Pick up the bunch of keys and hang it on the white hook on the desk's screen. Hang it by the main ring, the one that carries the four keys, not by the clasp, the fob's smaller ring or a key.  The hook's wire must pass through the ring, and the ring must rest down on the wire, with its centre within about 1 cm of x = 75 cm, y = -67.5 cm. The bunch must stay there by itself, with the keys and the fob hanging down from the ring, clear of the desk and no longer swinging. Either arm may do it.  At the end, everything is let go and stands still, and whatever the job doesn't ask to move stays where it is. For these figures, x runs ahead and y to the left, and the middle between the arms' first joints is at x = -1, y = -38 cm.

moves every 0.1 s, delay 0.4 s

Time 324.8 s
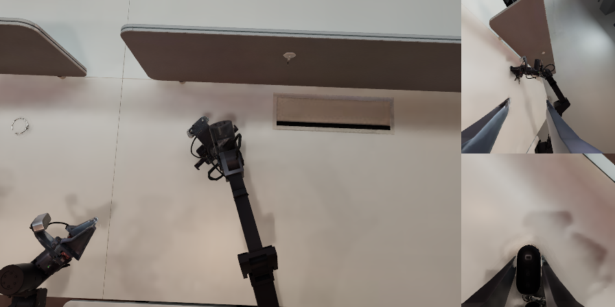C582 R480760292465587535572501570036 L416708233574506567532409474057

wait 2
R499489497503497502490 L505498501496502498500
R498477495507494504490 L509497502492505497500
R497464494510492507490 L512498502487507496500
R495452498513491509490 L514501502485508495500
R494455499513491509490 L513502501486507495500
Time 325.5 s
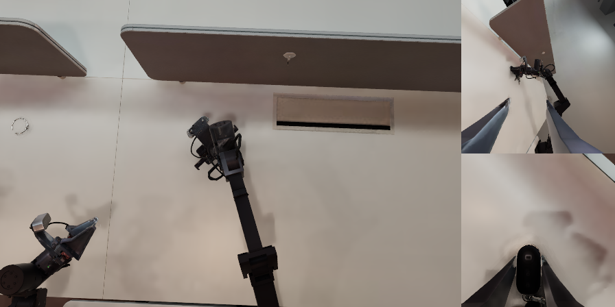C582 R480760291464587535571501570036 L416707233574506567531409474057

R495458496512491509490 L513502501486507495500
R495458493512490509490 L514500501485508495500
R495460495512491508490 L512500501486507496500
R493458492513490509490 L513500501485508496500
R493460487514489510490 L515499501484509495500
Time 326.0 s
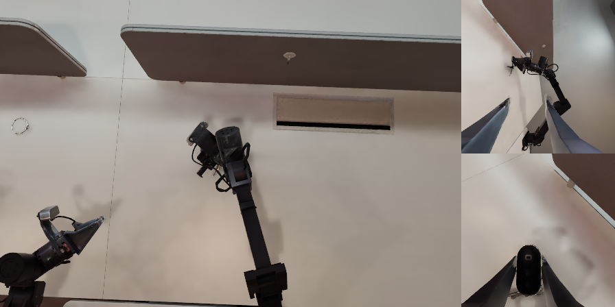C582 R479746287451577541562498578036 L422704234582511557522403488057

R493467489511491508490 L513501499487507496500
R492467486513490509490 L513500499486507495500
R491468479514489510490 L515498501483509494500
R492474484511491508490 L512499500487507496500
R491470484513490509490 L512500499486507496500
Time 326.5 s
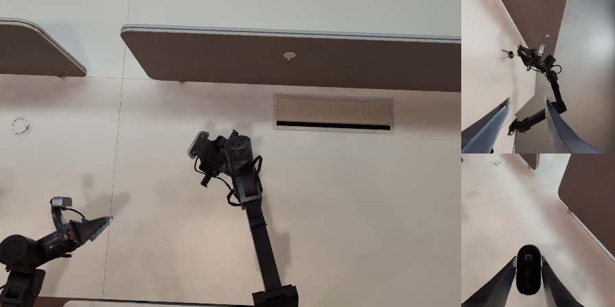C582 R477730282436563544551492586036 L428702235589515544515401505057

R490470478514489510490 L515499500484509495500
R492474482512491508490 L512500500487507496500
R492471482513491508490 L512499499486507496500
R491471477514489509490 L515497500484509495500
R492475481511490508490 L512499500487507496500
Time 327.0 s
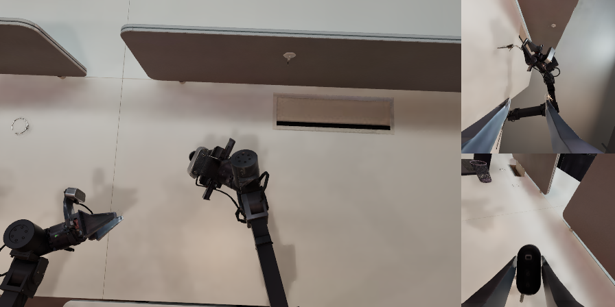C582 R474722272423548542540485591036 L435700236594516530509403523057

R491473481513490509490 L512499499486507496500
R491472476514489510490 L514497500484509495500
R492475480511491508490 L511498499487507496500
R491472479512491508490 L512499499486507495500
R491472475513490509490 L515496500484509494500
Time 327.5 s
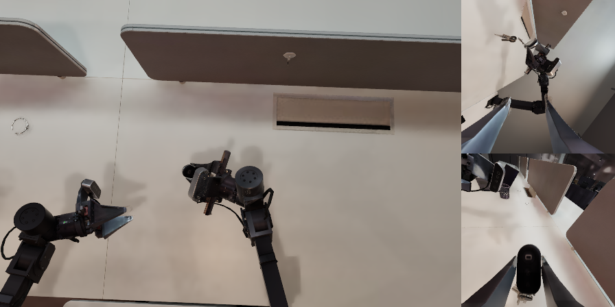C582 R471713263413532538530474592036 L440698237597514517506408540057

R492476480511491508490 L512497500488508496500
R492474479512490509490 L511496500487508496500
R492473474512489510490 L514495500484509495500
R493476479510491508490 L511497500487507496500
R494476480510492507490 L510496499489507496500
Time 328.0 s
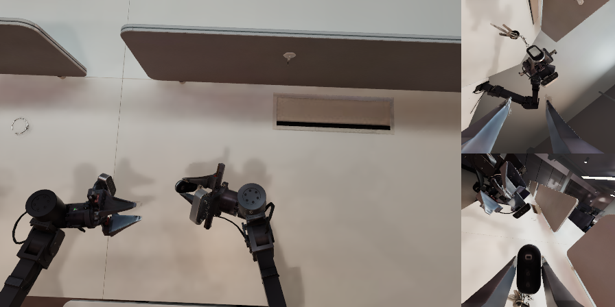C582 R467703253405515528521461590036 L446696238600509503505418557057

R495479481510493507490 L510495500489507496500
R494479480510492507490 L510496501488506496500
R496483486507495505490 L508496500491504498500
R497486489506496504490 L505497500493503498500
R498487490505497504490 L505499500494503499500
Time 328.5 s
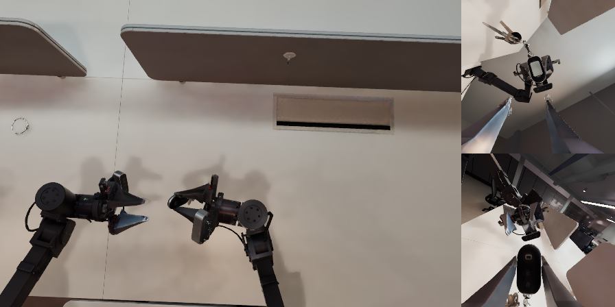C582 R464695243401501516514451586036 L451694239600501492507429570057

R497488491505497504490 L505500500495503499500
R498489493504497503490 L504500500495503499500
R498490494504498503490 L503500501496502499500
R498491494503498503490 L503500500496501499500
R498492494503498503490 L504499500496501499500
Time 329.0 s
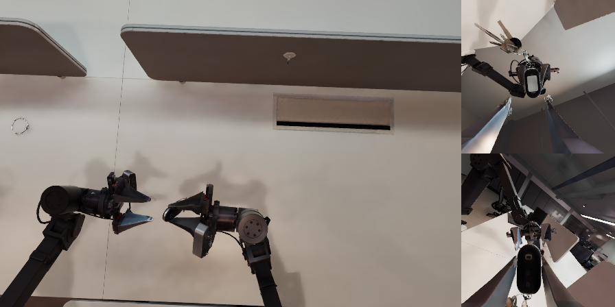C582 R462690237401493508510444582036 L454693239599497486509436576057

R499493495503499503490 L503500501496502499500
R499495498 L502501501496501500500
R499497500
R500498502
R500498502
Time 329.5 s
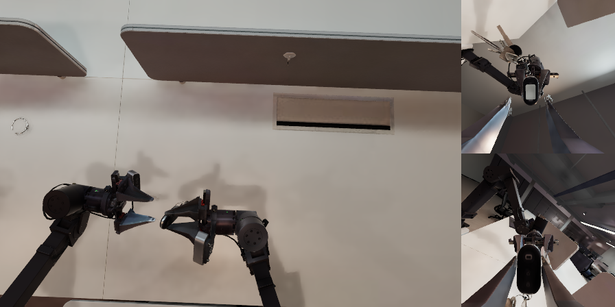C582 R462687234401489503509440579036 L455692239598494483510439579057

R500498502
R500498502
R500498502
R500498502
R500499502
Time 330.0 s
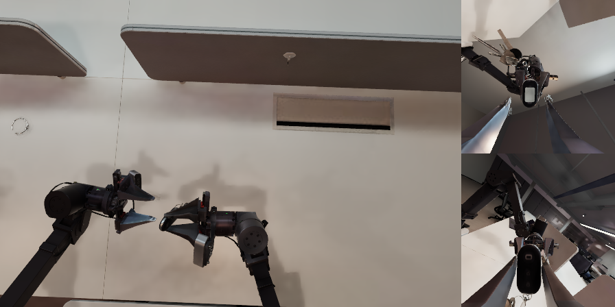C582 R461687234401489503509439579036 L455692239598494483511441580057

R500499502
hold
hold
L505499499
L510499497
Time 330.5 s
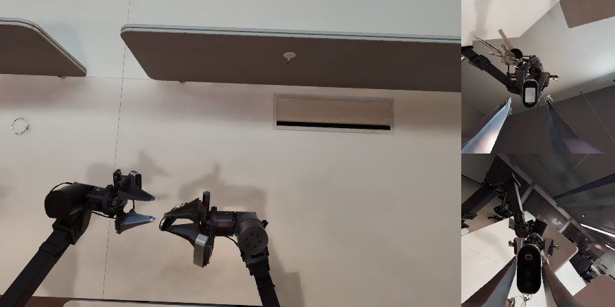C582 R462686234401488503510439579036 L455692239598494483511441580057

L517497495
L518496496
L513497497
L510498498
L510497498
L510497498
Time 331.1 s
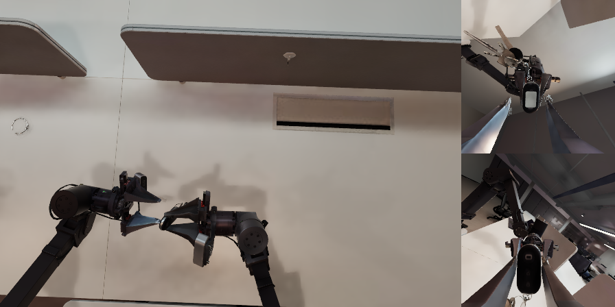C582 R462686234401488504510440579036 L461692237598494483511442581057

L508497498
L506498499
L506498499
L507498498
L506498498
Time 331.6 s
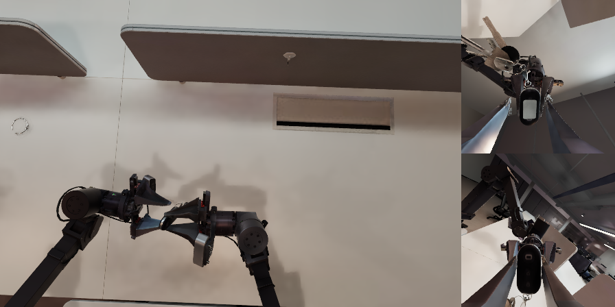C582 R461686234401488504510440579036 L466691236598495483511442581057

L504499499502500500460
L501499500502500500460
L500498501502500500460
L500500498501501500465
L500500498501501500465
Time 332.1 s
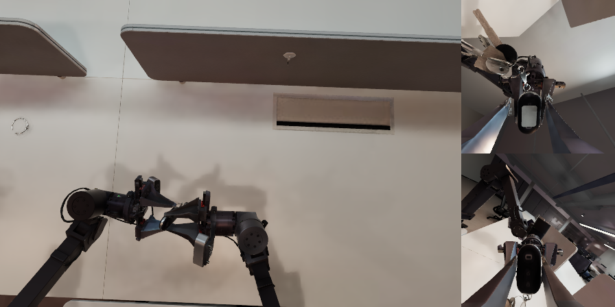C582 R461686234401488504510440579036 L468691235598495483511442581043

L500500498501502500465
L500500498
L500500498
L500500498
L500500498
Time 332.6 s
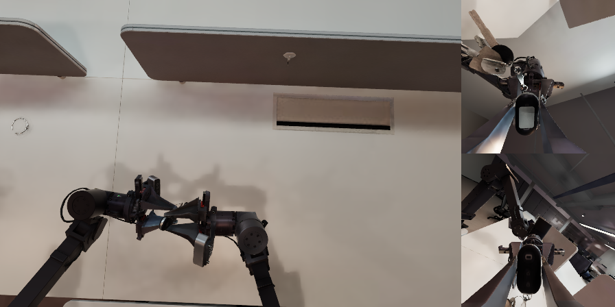C582 R461686234401488503510440579036 L468690236599495485510441580036

L500500498
L500500498
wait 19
R500500500500500500523
R500500500500500499523
R500500500500500500519
L500499508499495500490
L500499508499494500490
R500502499 L500499507499495500490
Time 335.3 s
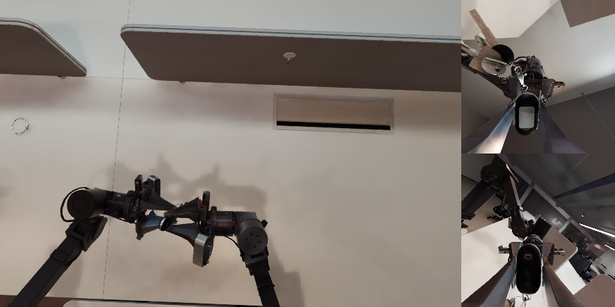C582 R461686234401488504510440579054 L468691234598495479514440579036

R500502498 L500499507498496500490
R514504498 L500499506498496500490
R529506497 L500498506498496500490
R533510496506499494500 L500499506499496500490
R527513493511499489500 L499499506499496500490
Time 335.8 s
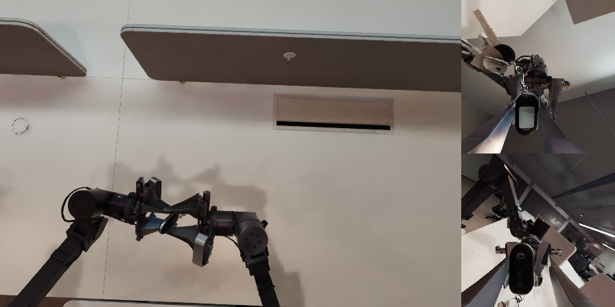C582 R461685234401488505511439579057 L468691234598495480513440579036

R516517492514499486500 L499502506498494504490
R509519494516500485500 L498506507496492508490
R506520494517500485500 L497511509495489513490
R507520494518501485500 L496514510495488516490
R507519494518500486500 L495518509494487519490
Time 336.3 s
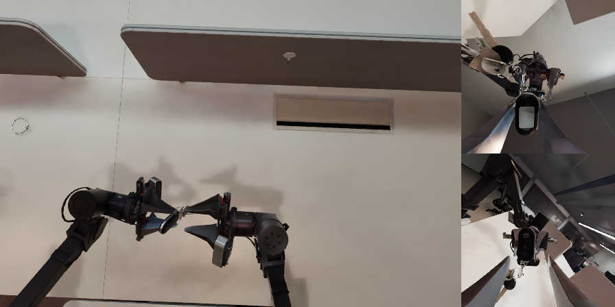C582 R474689235400497507507431572057 L468691234598496481513440579036

R507516494518500486500 L494519507494488520490
R506515494518500486500 L494519506494488520490
R506513494518500486500 L493519506494488520490
R504512495518500486486 L493519506494488520490
R502510496518500487486 L492518505494488520490
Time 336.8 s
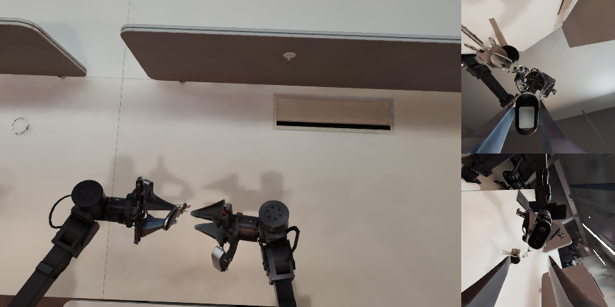C582 R477698234403519513490415552057 L468697236598519494515450585036

R498508496518500487492 L492518505494488520490
R495508496517501487500 L492519505494489520490
R491506497517501487500 L491520505494489520490
R490504499518500487500 L490522505493488520490
R489503500518500487500 L490522505493488521490
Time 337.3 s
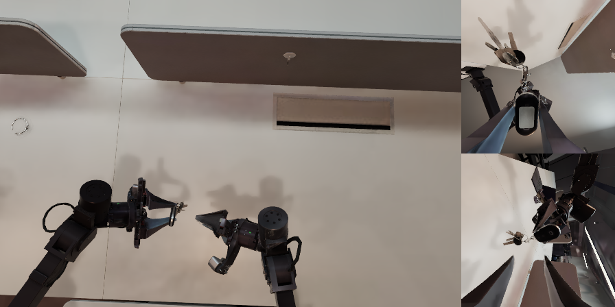C582 R480704234411537525470409528044 L466704237589546505515461591036

R489503499518501487500 L490521505493488521490
R489503499518501486500 L489521504493487521490
R490503500517501487500 L488521504493487520490
R493502500511500492500 L490515503495491514490
R495501500508499494500 L490513503495492513490
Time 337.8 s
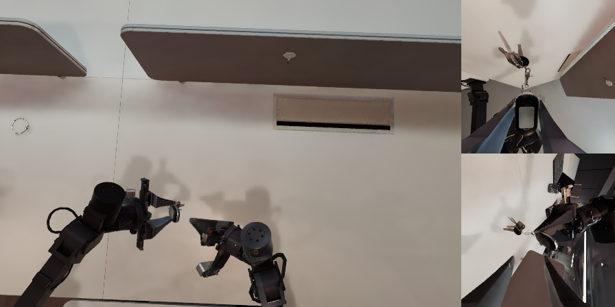C582 R476707234422548540450414506044 L465711239571570512512471595036

R494500499508499495500 L490512503495492512490
R493500498508498495500 L490513502496491513490
R494499498506498496500 L490511502496492511490
R496499498504498499500 L490510502497493511490
R496499498502498500500 L489511502496493512490
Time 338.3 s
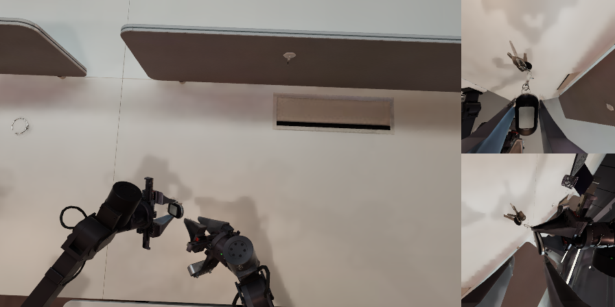C582 R474709235432552551436423494044 L463716240554583513507479598036

R496499498501497501500 L490511502496493512490
R496498498501497501500 L490508501497494509490
R496498497501497501500 L491505500499496506490
R496498497501497501500 L492503501500497504490
R496498498501497501500 L492502501500497503490
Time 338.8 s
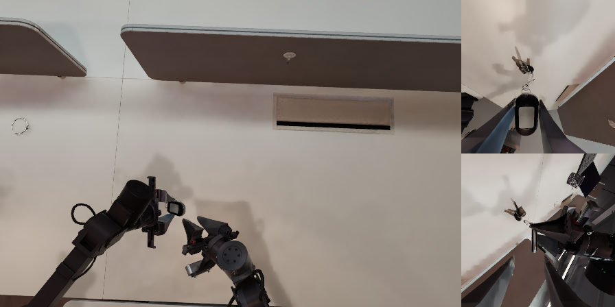C582 R474709235434552554433426491044 L463720241542590513503484599036

R496498498500497501500 L492502501500497503490
R496498498500497501500 L492502502500497503490
R496499497500497501500 L492501502500497503490
R496500497500497501500 L492500502500497503490
R496500497500497501500 L492501502500497503490
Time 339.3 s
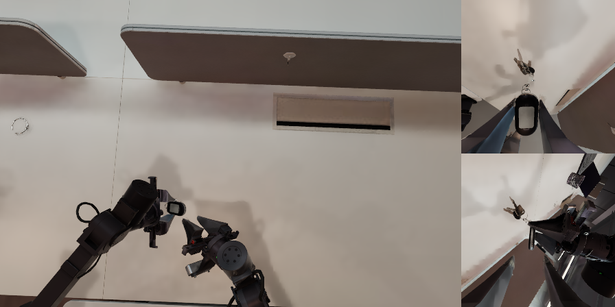C582 R474709235434552554433426490044 L462721240539591512502486599036

R496500497500497501500 L492501502500497503490
R496500497500497501500 L492501502500497503490
R496500497500497501500 L492501502500497503490
R496500497 L492501502500497503490
R497500498 L492501502500497503490
L494501501500498502490
L496500500
L498500500
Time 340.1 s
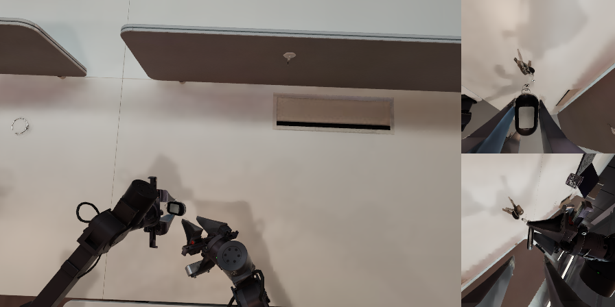C582 R473709234433552553434426489044 L462721240539591512502486599036

hold
hold
hold
hold
hold
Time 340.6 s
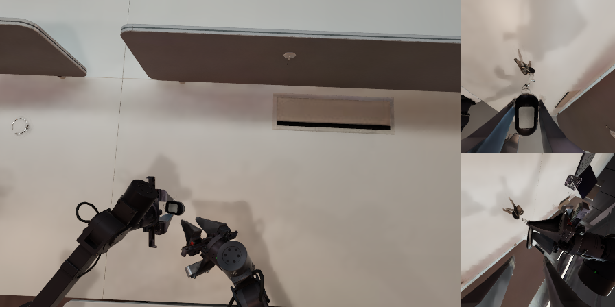C582 R473709234433551553434426488044 L461721241538592513501486599036

R497503504
R494505507
R489508511
R488507512
R492504511
R494502510
R494502510
R494503509
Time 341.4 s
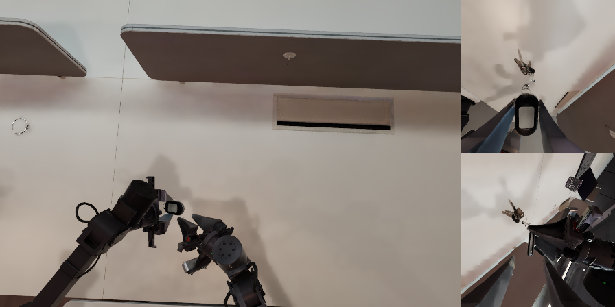C582 R469713237432552551434426488044 L461721241537592513501486599036

R496501508
R497499507
R497500506
R496501506
R496501507
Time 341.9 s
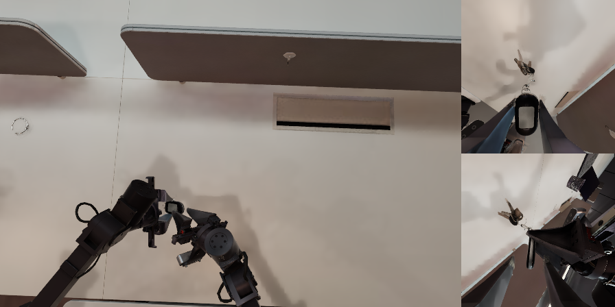C582 R466716240432552551434426488044 L461721241537592513501486599036

R498499506500502500460
R501498504500502500460
R502497502500502500471
R502498502500502499486
R502499502501501499487
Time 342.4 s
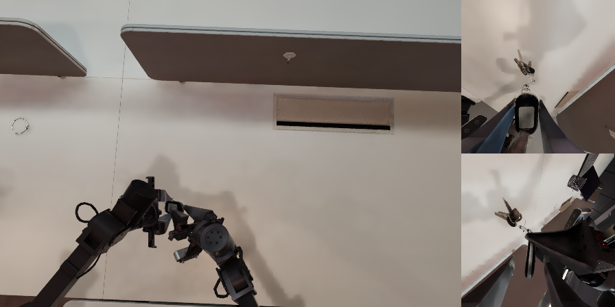C582 R464717242432552551434426488029 L461721241537592513501486599036

R502499502501501499487
R502499502
R502499502
R502498502
R502499502
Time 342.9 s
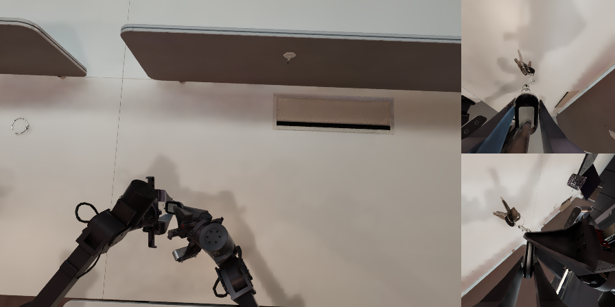C582 R464716242432552552434426489014 L461721241538592513500485599035

R502499502
R502499502
R502499502
R502499502
R502499502
R502499502
R502499502
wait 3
L499500499500500501531
L499500499500500501531
L499500499500500501526
R497499498 L501499501500500500507
R497499498
R497498498
R497499498 L501502501
R497499498 L493493498
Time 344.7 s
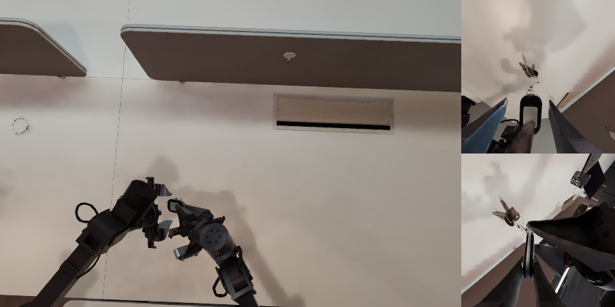C582 R465717243434553554432427489013 L460721240537592513500486599065

R497499498 L485483496
R506494497499500502490 L478473493
R514488497499501503490 L476468492
R518486497500501503490 L477472490
R524487503500503505490 L480477491
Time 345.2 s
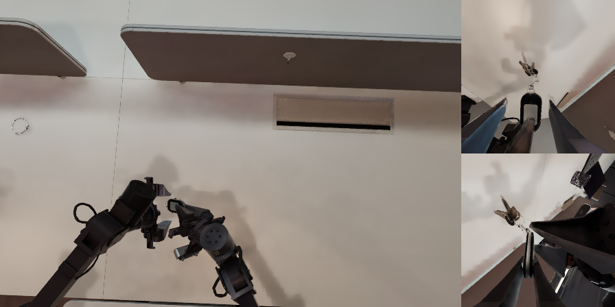C582 R465717243434553554432427489013 L458719240536592513500487599065

R529488507500505506490 L483480492
R531487510500506506490 L484481493
R529487515501507508490 L490488495
R528489519502508509490 L496495497
R527489522503509510490
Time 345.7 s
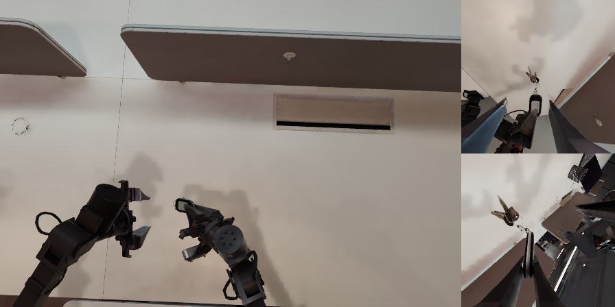C582 R475711245434549557436424491013 L448705237537592514499486599065

R516493514502505507490
R516494514501505507490
R521493517501506509490
R529490523502509510490
R517492515502506507490
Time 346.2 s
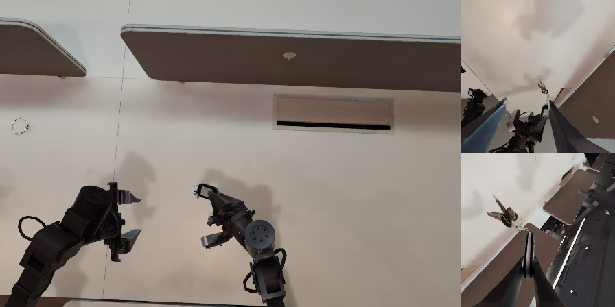C582 R488706253439540568443418497013 L445702236536592513499486599065

R516491515502506507490
R522489519503507509490
R530488525503509510490
R517490516502506507490
R516490516502506507490
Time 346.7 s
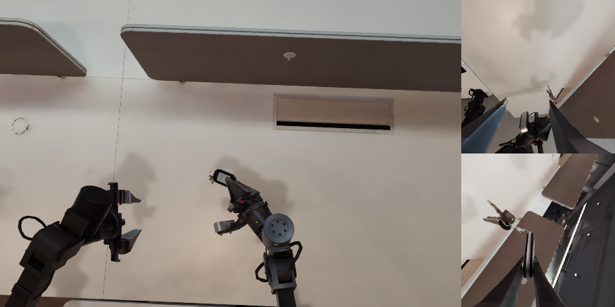C582 R498704261442533575452412501013 L445702236537592513500486599065

R521490521503507508490
R528489527503510509490
R518491517503506506490
R517491518503506507490
R520491524503508508490
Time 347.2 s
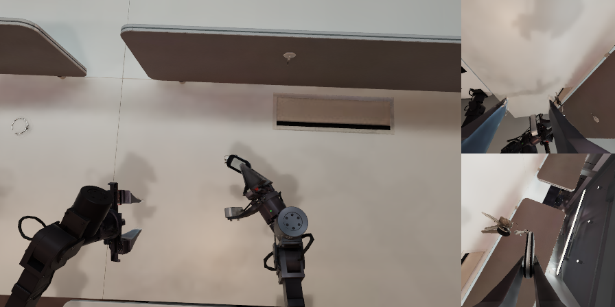C582 R509700270449524583462407504013 L445702236537592513500486599065

R526490529503510509490
R518492519502507506490
R517491519503507506490
R520490525503508508490
R524490531503509509490
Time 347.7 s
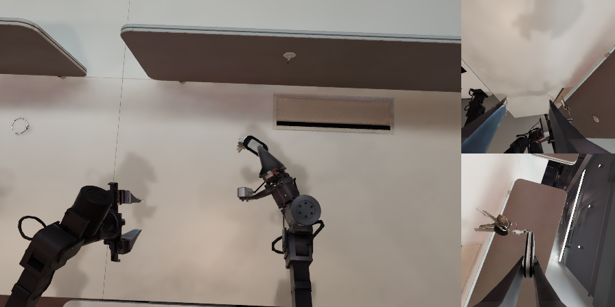C582 R519698282458517589473404506013 L445702236537592513500486599065

R518493519502507506490
R518493519502507506490
R521491525503508508490
R525490530504510509490
R518493518503507506490
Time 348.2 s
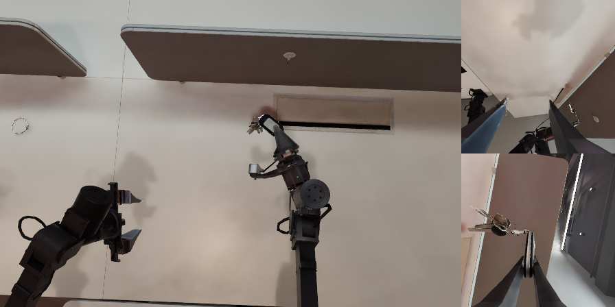C582 R528696292467512594482402506013 L445702236537592513500486599065

R517492519503507506490
R518490523503507507490
R520492525503508508490
R515496515501506506490
R509498513500504504490
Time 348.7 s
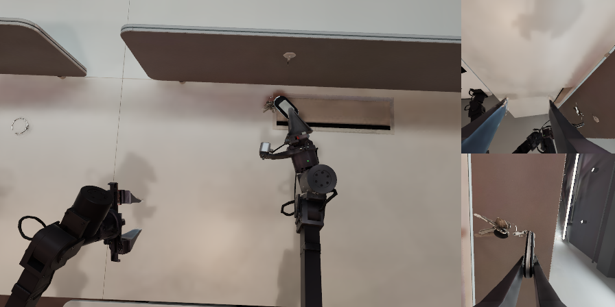C582 R536694303476507597492400505013 L445702236537592513500486599065

R505498515501502502490
R505499515
R504500511500502502490
R503499508
R502498508
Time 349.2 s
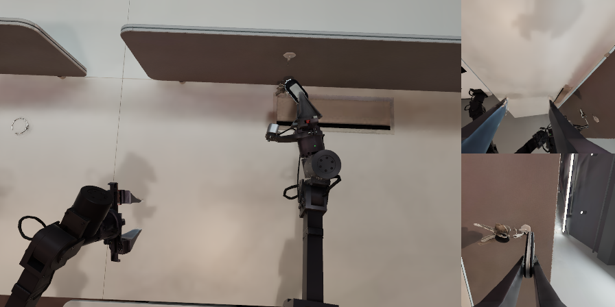C582 R541692312483503599498400503013 L445702236537592513500486599065

R502500508
R502501508
R502500508
R502498506
R501498503
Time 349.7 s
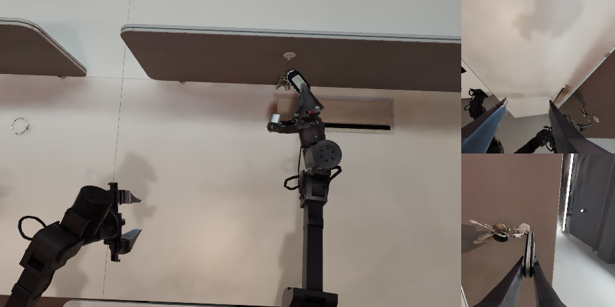C582 R543693317484503599499400503013 L445702236537592513500486599065

R500498501
R501497501
R501497501
R500498500
hold
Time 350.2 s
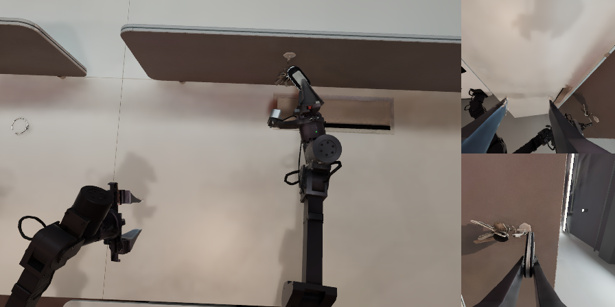C582 R543694319485504599499400503013 L445702236537592513500486599065

R500498500
R500498500
R500498500
R500498500
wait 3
R501498500
hold
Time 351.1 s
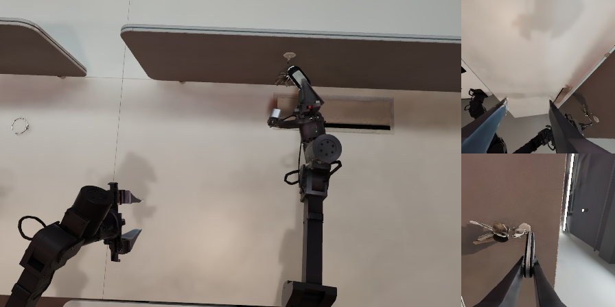C582 R543694319485503599499400503013 L445702236537592513500486599065

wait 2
R501501503
R502503507
R503506510
R503508510
R503508510
R502508510
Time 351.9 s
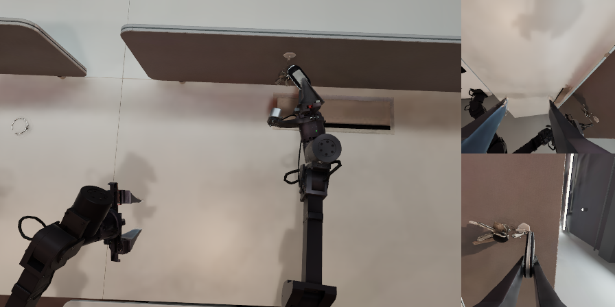C582 R543694320485502599500400502013 L445702236537592513500486599065

R502509507
R501512504
R501512501
R501510500
R501511493502501500490
